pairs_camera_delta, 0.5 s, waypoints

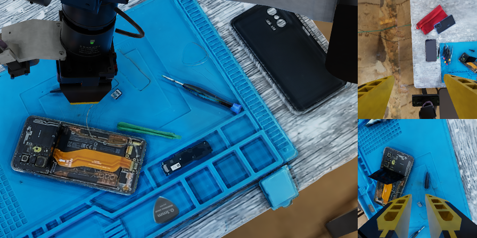R -126 -46 667, -23 51 83, -19 -86 47, 25. L -467 131 336, -22 -10 97, 88 -46 15, 94. Camera 667, 0 -32 -95

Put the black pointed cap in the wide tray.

R: position x=-18 y=-6 z=+12 rotation rx=+0.3 ry=-2.6 rz=+4.1 grip=-1 | L: position x=+0 y=+0 z=+0
